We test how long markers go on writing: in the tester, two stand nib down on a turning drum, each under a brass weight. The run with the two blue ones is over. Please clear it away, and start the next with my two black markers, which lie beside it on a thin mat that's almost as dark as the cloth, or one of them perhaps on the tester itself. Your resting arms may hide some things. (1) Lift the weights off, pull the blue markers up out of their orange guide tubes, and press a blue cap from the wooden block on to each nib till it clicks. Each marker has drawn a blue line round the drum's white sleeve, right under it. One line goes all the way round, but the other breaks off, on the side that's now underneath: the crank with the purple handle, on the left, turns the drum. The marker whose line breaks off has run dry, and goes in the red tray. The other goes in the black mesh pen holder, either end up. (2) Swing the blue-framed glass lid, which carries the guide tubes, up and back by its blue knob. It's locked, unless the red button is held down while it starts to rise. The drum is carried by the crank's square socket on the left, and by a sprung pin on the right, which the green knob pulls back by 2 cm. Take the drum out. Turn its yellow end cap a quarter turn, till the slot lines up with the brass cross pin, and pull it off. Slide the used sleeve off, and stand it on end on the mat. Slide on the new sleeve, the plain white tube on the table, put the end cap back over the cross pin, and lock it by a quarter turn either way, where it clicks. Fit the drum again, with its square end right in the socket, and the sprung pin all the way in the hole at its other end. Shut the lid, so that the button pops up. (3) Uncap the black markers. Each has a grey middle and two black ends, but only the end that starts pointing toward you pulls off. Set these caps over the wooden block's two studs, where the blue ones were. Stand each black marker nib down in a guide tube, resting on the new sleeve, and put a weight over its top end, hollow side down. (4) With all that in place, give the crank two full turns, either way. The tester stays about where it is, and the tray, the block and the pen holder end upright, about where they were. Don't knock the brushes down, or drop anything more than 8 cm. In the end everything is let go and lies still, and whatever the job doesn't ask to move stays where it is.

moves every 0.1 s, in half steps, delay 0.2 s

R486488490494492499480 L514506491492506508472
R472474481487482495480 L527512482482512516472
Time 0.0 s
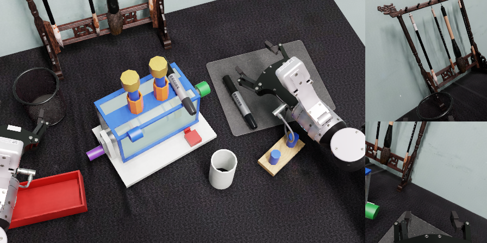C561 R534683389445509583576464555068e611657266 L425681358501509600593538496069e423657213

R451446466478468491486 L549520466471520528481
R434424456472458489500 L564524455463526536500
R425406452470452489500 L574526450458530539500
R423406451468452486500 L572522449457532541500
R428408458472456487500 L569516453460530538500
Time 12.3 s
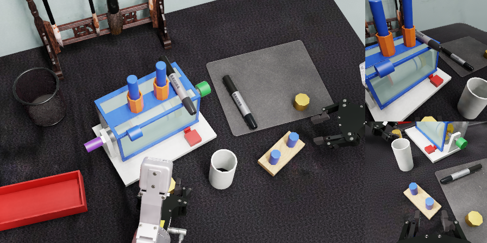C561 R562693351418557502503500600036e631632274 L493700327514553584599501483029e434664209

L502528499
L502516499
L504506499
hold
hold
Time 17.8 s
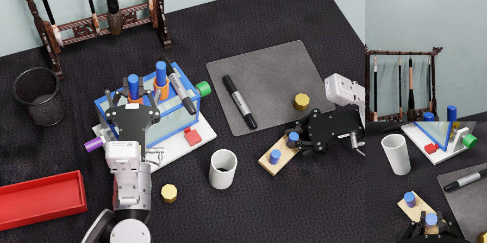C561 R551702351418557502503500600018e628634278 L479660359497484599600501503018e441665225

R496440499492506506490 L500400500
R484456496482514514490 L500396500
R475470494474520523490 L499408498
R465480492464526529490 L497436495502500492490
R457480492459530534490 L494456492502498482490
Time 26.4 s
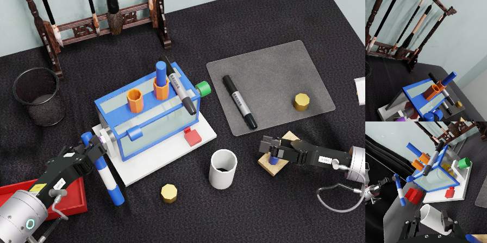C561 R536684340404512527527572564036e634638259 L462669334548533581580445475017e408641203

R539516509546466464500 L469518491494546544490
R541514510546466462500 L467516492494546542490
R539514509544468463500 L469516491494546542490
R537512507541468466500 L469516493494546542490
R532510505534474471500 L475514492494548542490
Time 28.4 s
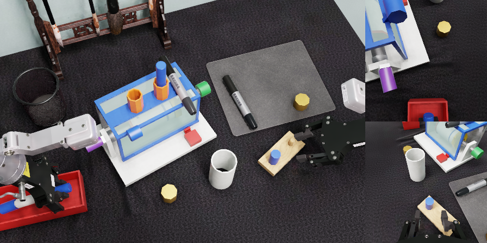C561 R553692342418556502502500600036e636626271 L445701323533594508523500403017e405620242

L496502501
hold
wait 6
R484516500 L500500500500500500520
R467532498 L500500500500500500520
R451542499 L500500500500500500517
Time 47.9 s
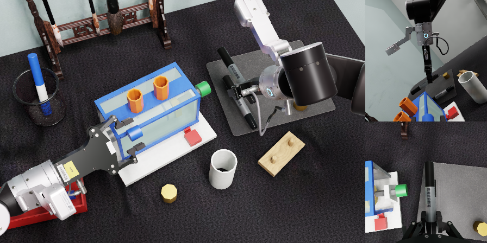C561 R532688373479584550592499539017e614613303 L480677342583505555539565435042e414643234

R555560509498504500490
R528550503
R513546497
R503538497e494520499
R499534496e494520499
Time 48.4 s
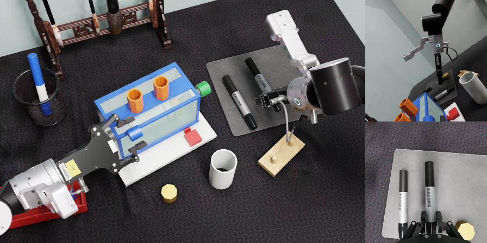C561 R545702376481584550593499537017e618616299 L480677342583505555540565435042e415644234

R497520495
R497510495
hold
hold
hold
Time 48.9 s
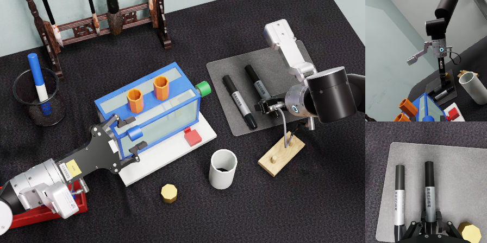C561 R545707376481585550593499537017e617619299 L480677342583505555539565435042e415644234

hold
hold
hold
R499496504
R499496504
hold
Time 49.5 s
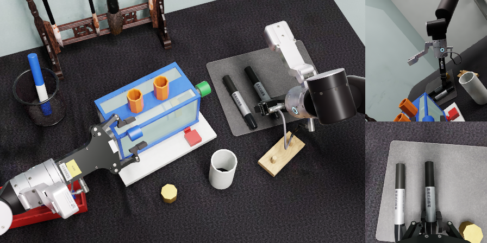C561 R545707375481585549593500537017e617619299 L480677342583505555539565435042e415644234

hold
hold
R500500500500500500516
R500500500500500500516
R500500500500500500514
hold
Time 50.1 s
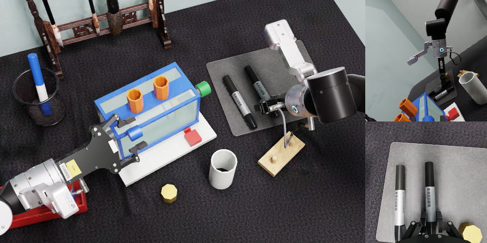C561 R545707376481585550593500537023e617618299 L480677342583505555539565435042e415644234

hold
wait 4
R503482488
R507466479
R496454472502496500500
R483454469502492500500
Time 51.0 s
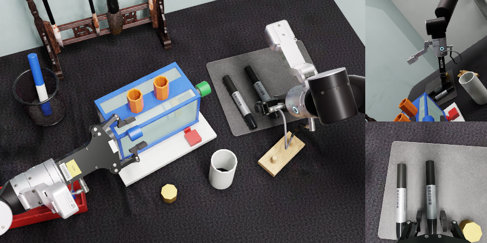C561 R545705374481585549593500537031e618618298 L480677342583505555539565435042e415644234

R445466462501478502500
R418478464501470502500
R391488458501462502500
R376490452503458503500
R385490454503462505500
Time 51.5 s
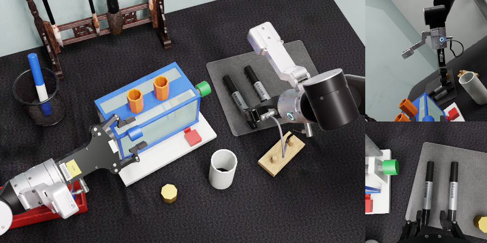C561 R534698366472584546586501551031e619615298 L480677342583505555539565435042e415644234

R399492458501466504500e460520519
R421494469502472500500e466520515
R434498474500478502500
R459516480500488502500
R478530491500494500500
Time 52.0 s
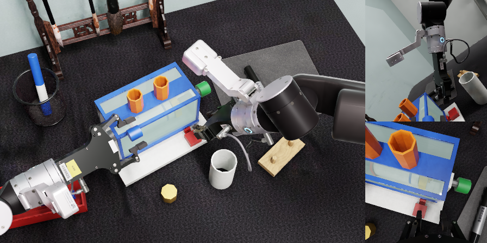C561 R508695356457582537566501575031e609619304 L480677342583505555539565435042e415644234

R494538492
R499536494
R503524497
R501512494
R503506497
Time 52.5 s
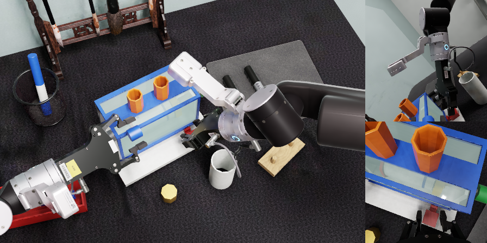C561 R504700355455582535563501578031e606621305 L480677342583505555539565435042e415644234

R503506497
R503506497
R501506496
R500504498
hold
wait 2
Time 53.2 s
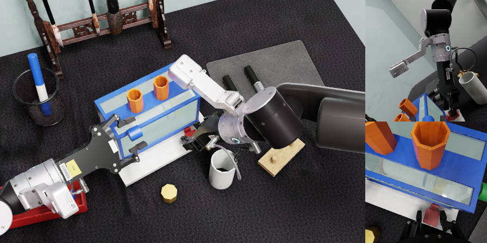C561 R504701354455582535563502578031e605622305 L480677342583505555539565435042e415644234

R500502500500500500468 L500500500500500500460
R502504499500500500468 L500500500500500500460
R502504499500500500480 L500500500500500500471
L500500502500500500480
R502506500 L500500502500500500480
R500512500 L500500500500500500480
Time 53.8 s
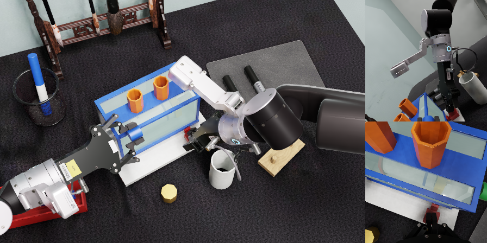C561 R504702354455582535563502578000e605622305 L480677342583505555539565435022e415644234

R500516498
R500516498
R500516498
R500516498
R503512497
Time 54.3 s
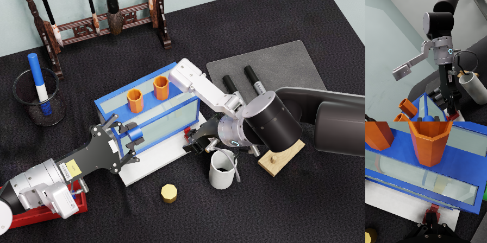C561 R504704355455582535563502578000e605623305 L480677342583505555539565435022e415644234

R503506497
R503506497
R501506496
R503504497
R503504497
R501504496
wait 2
R502506499
R502508499
R500512498
R502514499
R503514497
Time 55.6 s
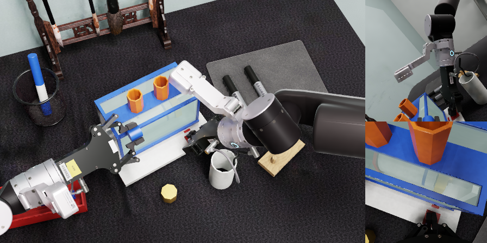C561 R503705355454582535563502578000e605623305 L480677342583505555539565435022e415644234

R505514495
R506514493
R506514493
R506514493
R506514493
R506514493
R506514493
R508508494 L500494500495500497490
R508502494 L500490502489500493490
R508498492 L500484502488502491490
R508496494 L499478504488502491490
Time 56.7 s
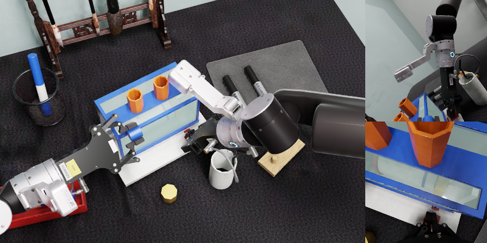C561 R503705355454581536563502578000e605623305 L480677342583505555540562433022e415643234

R516476493 L497476503490500491490
R522458493 L497474505492500492490
R545434509 L497474505490500489490
R560420522 L497474505490500489490
R572418535506500501500 L496470507488500489490
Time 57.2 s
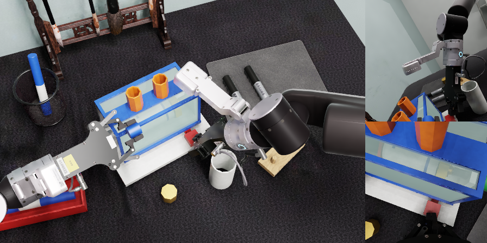C561 R508702351455583533563503578000e609621303 L480674343584506554544549425022e414642235

R570424535508496502500 L495466511485500486490
R554440540518484504500 L492462515481500483490
R535452541525474506500 L490458516477500482490
R520472536533462508500 L487454522474500479490
R510482537539454507500 L485452527471498477490
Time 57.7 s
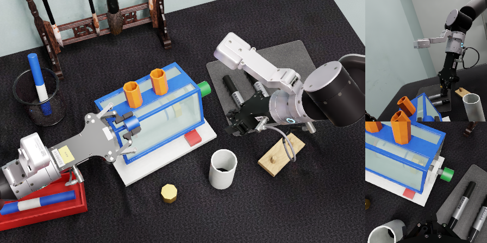C561 R522687357451580535555498583000e622611297 L479670344585506553549530418022e413641236

R510490537540452505500 L482452533466498471490
R505490538541452508500 L479452538464498469490
R507490541541452508500e498514500 L473456545463496465490
R508494537539452507500e488520505 L472460549460494462490
R504496536539452507500 L469468552458492461490
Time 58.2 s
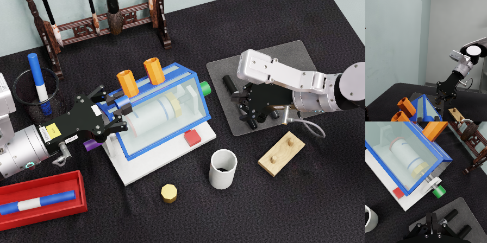C561 R524684365430563534516468593000e625609294 L475661350586502551551489415022e414639240

R504496536539452507500 L467474554456492461490
R504496534539452507500 L466484556454492460490
R504498534537454507500 L466492556453490462490
R501500531530464505500 L466502556453488462490
R499498529524470504500 L467508554453488462490
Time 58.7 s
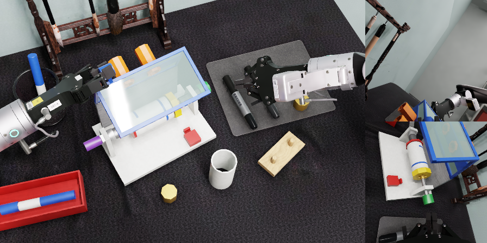C561 R524683371414548517480437575000e619614299 L468655363582493556541439432021e419639248

R499494520518480504500 L468516550454488467490
R498492518514488503500 L471520545456490469490
R498492510507494504500 L475524537461490474490
R494492507 L478524534464490477490
R497492505 L482522524470492481490
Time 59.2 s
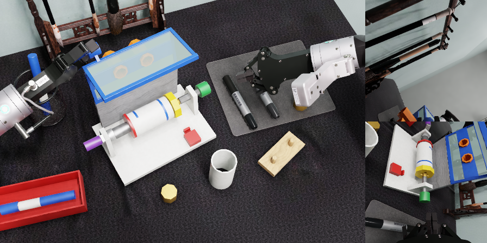C561 R525683375411544506467425558000e608619305 L461657375575493566521408467021e425639255

R495492503 L486520517477494486490
R495492503 L492514508487496493490
R495492503 L495508503
R498494501 L498506501
R498494501 L498506500
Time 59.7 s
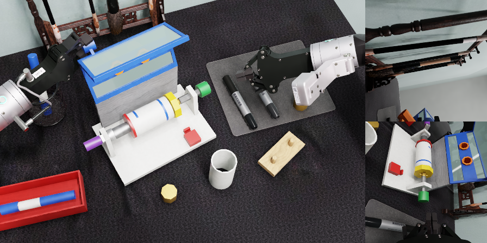C561 R525683376410544506467425557000e607619305 L458660380571497570509401487021e429638258

R498496501 L498506500
L498506500
L498506500
L498504500
L498504500
R487514501500500500540 L498504500500500502522
R473528502500500500540 L498504500500500502522
R455554498500500500536 L498504500500500500519
R445568497499502498517 L500494502502500499505
R443560497499502498505 L487494487
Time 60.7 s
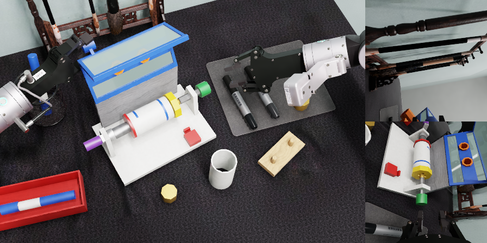C561 R521685377410543507468424557033e603621306 L458662379571499571510401488040e428639258

R447546500 L473494473
R463532500 L459502464502504511500
R474524498 L461502464502508519500
R492516500 L469492474506514534500
R499512498 L477490484507520547500
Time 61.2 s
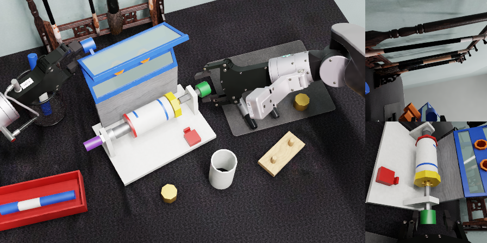C561 R508695377410543507469424557043e591628308 L452662374572501569514402487042e424638255

R503508497 L480484491510524554500
R503508497 L478484491511524556500
R505508497 L478486491511524558500
R504506499 L482488490509524558500
R502504499 L491490488511524558500
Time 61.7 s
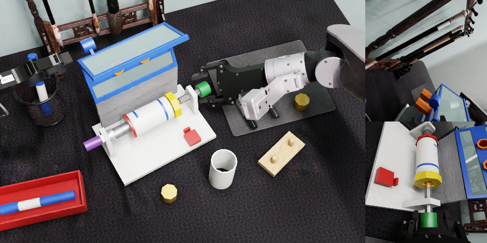C561 R507696377410543507468424557043e589628308 L447662369577531556552418474042e418626257

L498494483511526558500
L507502477509526558500
L516506477509526556500
L525514471509526556500
L532520469509526558500
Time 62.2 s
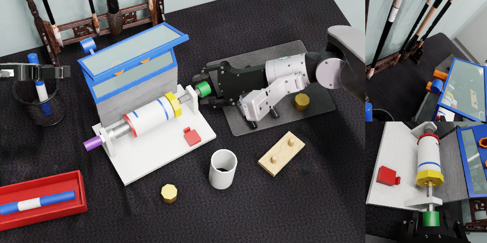C561 R508697377410543507468424557043e589629308 L446663365562565544578457455042e413615256

L544524463509528558500
L550528461509528558500
L557534458509526558500
L562538457507526557500
L568540456506528555500e520484527
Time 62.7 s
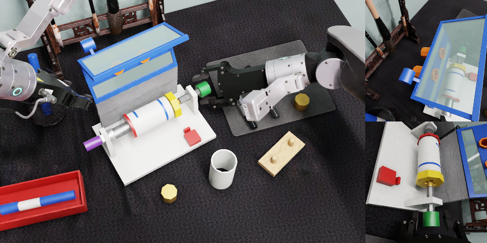C561 R508697377410543507468424557043e589629308 L454671357530586541577504436042e411611255

Re497510497 L567538458506528553500e528484537
Re497510495 L555542468505524546500
R498496501 L548546479505520540500
L527556498502512525500
L516564510499506512500
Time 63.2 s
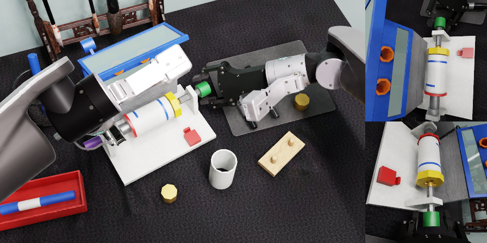C561 R507697377410543507468424557043e589630307 L468681349496590544552540424042e416610261

L497562522e524504520
L497558522e523500518
L489538522
L492526515
L497516505
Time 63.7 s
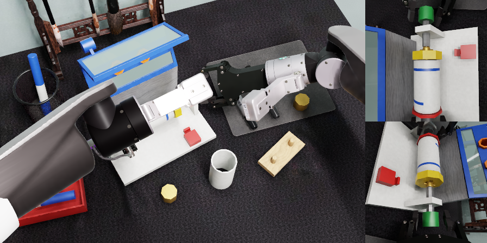C561 R507697377410543507468424557043e589630307 L470695352490589545545544422042e423613267

L500508500
hold
hold
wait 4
R502500500500500500460 L502500500500500500460
R502500500498500500460 L505500503500502500460
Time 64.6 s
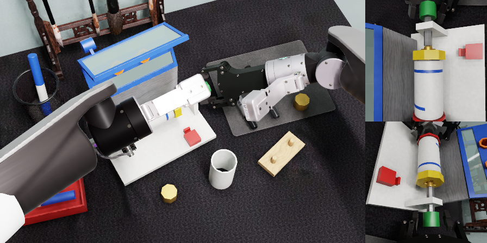C561 R507697377410543507468424557043e589630307 L469697354490589545545544422042e425614268

R502500500500500500468 L503500503500500500471
R500500500500500500474 L502500500500500500479
R500500500500500500474 L502500500500500500479
R500500500500500500474 L502500500500500500479
R511500507
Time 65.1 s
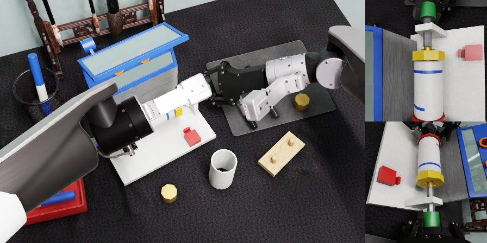C561 R508697377410544507468425557027e589630307 L470698354490589545545544422022e425614268

R522500513
R527500517
R525500516 Le501480504
R516500510 Le501480504
R509500506
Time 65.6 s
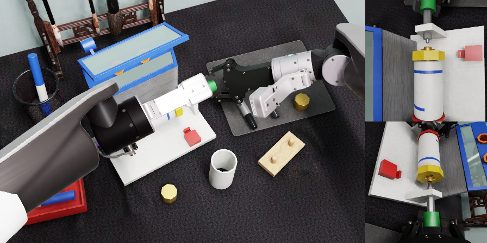C561 R511697379410543507468425557027e586630307 L470698354490589545545544422022e425614268

R505500503e490502500 L505498503
R505500503 L511498507
R503500503e492502500 L514498510
R505500503e492502500 L514498510
R503500503e490502500 L506496508
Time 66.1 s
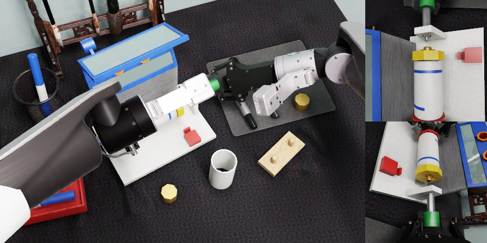C561 R512697379410543507468424557027e584631307 L471698354490589544544544422022e427612270

R503500503e490502500 L503496505e505482505
R503500503e490502500 L502480500e497472503
Re490502500 L502460500
L508442494
L509436488
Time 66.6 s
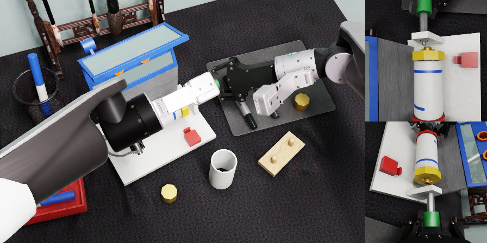C561 R512697379410543507468425557027e585631307 L474697354490590543545543421022e428610271

R493500496 L509446490
R482500490 L506460493e494456501
R477498486 L500478498e501456504
R478498487 L494484507
R487500493 L497492505
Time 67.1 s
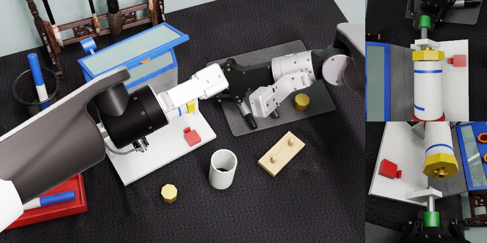C561 R510697378410544507468425557027e587631307 L476687350491590543545543422022e426604270

R493500496 L499496504
R496500499 L499496504
R496500499 L499496504
R497500497 L499496504
R497500497
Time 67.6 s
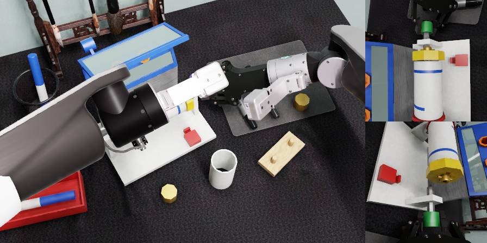C561 R508697377410544507468425557027e589630307 L475686351490589544545544422022e426602270

hold
hold
hold
R500500500500500502540 L496496499510504494490
R500500500500500500540 L490492500519508488490
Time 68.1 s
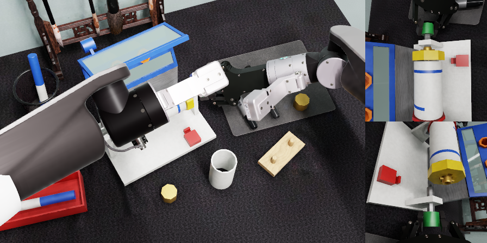C561 R508697377410544507468425557027e590630307 L475685351490589545545544422022e425601269

R517490498500500500537 L479492493532512479490
R534478496500498500517 L476488490542518471490
R541464493500498500505 L469490484545518467490e415518398
R528448486500494502500 L465492482546518470490
R493424468498488501500 L465492482546518470490
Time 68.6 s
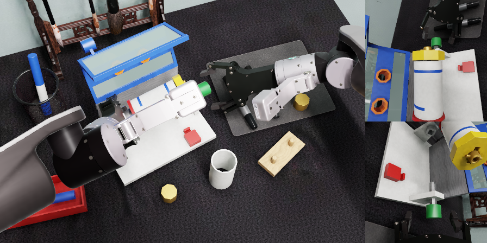C561 R513696376410544507467425558067e594629306 L473681352512572568544557431022e412605256

R467408455498484501500 L465496482545518467490
R445388438499478504500 L464498485542516471490
R440382430497474503500 L463500489539514474490
R435384425497472503500 L471500491532512477490
R434390425498472501500 L473504492525510481490
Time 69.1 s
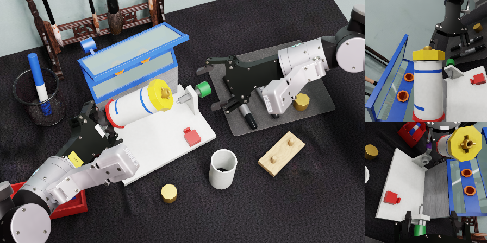C561 R508677364410544493461427556067e606620305 L467675350541530586552570451022e401611239

R435404425498474501500e491480510 L483504494517508488490
R438416430498476501500e483486510 L490504498512504493490
R446432440497478503500 L496502499507502496490
R456446451500482502500
R469460468500488502500
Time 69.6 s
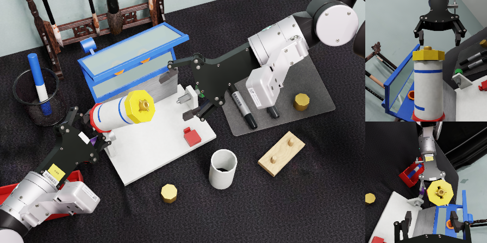C561 R494655345414542472449430550067e605614307 L463675349550508586557572460022e402618238

R477470476500490502500
R488482489
R493488496
R496492501
R496492501
